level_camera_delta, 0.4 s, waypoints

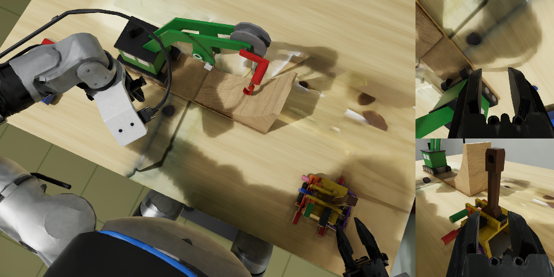R 257 611 -32, -33 1 94, 94 1 33, 30. L -139 582 194, 19 98 -3, -86 15 -49, 28. Camera 712, 0 98 21, 100 0 0

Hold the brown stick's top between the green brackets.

R500499499500500500502 L385575556543525535501
